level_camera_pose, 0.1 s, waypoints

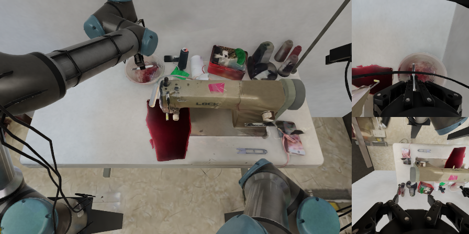R 440 446 375, -3 89 45, -100 -2 -1, 88. L -134 762 603, 14 98 -14, -15 16 98, 7. Camera 853, 1 90 43, 100 -1 0
R610612344497589545400498499088 L466690401514598486485516598007

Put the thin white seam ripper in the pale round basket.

L467694401514598486485516598000
